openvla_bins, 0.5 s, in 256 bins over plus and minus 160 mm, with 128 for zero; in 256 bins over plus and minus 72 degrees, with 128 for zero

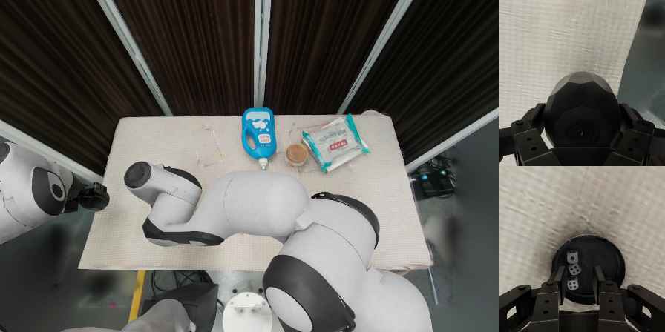R -255 140 874, 1 37 93, 91 -39 14, 26. L -501 101 783, 0 37 93, -98 16 -6, 69. Camera 908, 0 -37 -93

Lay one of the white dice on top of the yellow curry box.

130 130 129 128 128 128 80 128 128 128 128 128 128 89
